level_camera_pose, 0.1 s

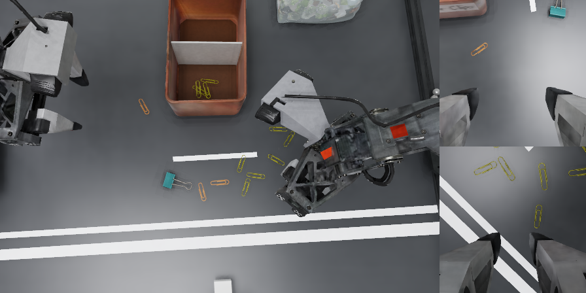R 126 614 92, -21 98 -3, 64 16 75, 25. L -189 538 177, 43 90 -4, -9 0 -100, 56. Camera 714, 1 98 21, 100 -1 0
R532653273479598497564516575025 L453635294543590496491500400056

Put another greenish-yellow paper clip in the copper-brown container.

R534665271499600500573501568023 L439633286550586506514499401057
